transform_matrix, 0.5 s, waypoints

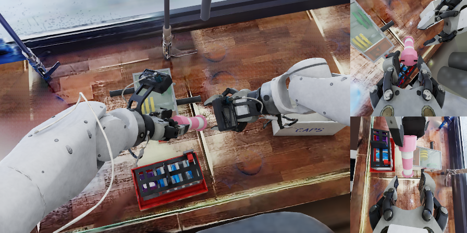R 454 -112 196, 16 75 -64, 97 2 26, 55. L 441 -21 218, 21 -65 -74, -61 -67 42, 41. Camera 188 38 898, 37 -8 -92, -21 -98 0
right matrix: -0.207 0.965 0.160 0.454 0.664 0.019 0.748 -0.112 0.719 0.261 -0.645 0.196; gripper: 0.055
left matrix: 0.764 -0.611 0.207 0.441 -0.362 -0.672 -0.645 -0.021 0.533 0.418 -0.735 0.218; gripper: 0.041

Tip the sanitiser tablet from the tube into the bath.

right matrix: -0.206 0.966 0.159 0.454 0.664 0.018 0.747 -0.112 0.718 0.260 -0.645 0.196; gripper: 0.056
left matrix: 0.757 -0.620 0.204 0.438 -0.363 -0.660 -0.658 -0.051 0.543 0.424 -0.725 0.237; gripper: 0.000
